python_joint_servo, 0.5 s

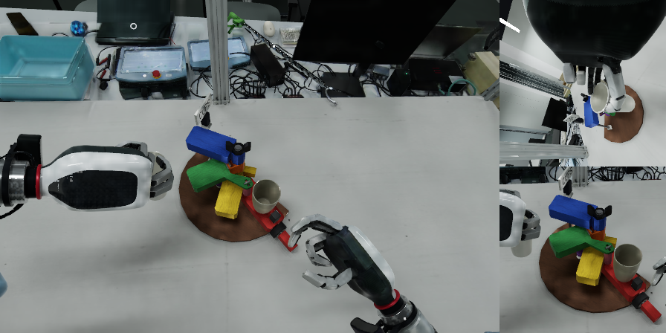R joints -2 -105 126 -127 -37 -73, 296 -161 343, -12 81 57, 99 13 2, 67, tips -29 97 197, -28 177 197, -52 159 185, -19 106 114, -62 116 85. L joints -46 -122 -130 49 121 178, 489 150 322, 33 -4 -94, 13 99 0, 70, tips -66 -89 183, -64 -176 186, -84 -159 173, -37 -102 119, -80 -117 77. Camera 186 -29 844, 50 -7 -86, -6 -100 5
right.servo_j([-0.026, -1.832, 2.205, -2.218, -0.650, -1.266])
right.gripper.move(0.067)
right.move_thumb(-0.029, 0.097, 0.197)
right.move_index(-0.028, 0.177, 0.197)
right.move_middle(-0.052, 0.159, 0.185)
right.move_ring(-0.019, 0.106, 0.114)
right.move_little(-0.062, 0.116, 0.085)
left.servo_j([-0.807, -2.121, -2.267, 0.854, 2.113, 3.107])
left.gripper.move(0.070)
left.move_thumb(-0.066, -0.089, 0.183)
left.move_index(-0.064, -0.176, 0.186)
left.move_middle(-0.084, -0.159, 0.173)
left.move_ring(-0.037, -0.102, 0.119)
left.move_little(-0.080, -0.117, 0.077)

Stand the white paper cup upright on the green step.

right.gripper.move(0.072)
right.move_thumb(-0.029, 0.098, 0.197)
right.move_ring(-0.018, 0.106, 0.114)
left.servo_j([-0.811, -2.110, -2.212, 0.710, 2.178, 3.289])
left.gripper.move(0.066)
left.move_thumb(-0.066, -0.088, 0.183)
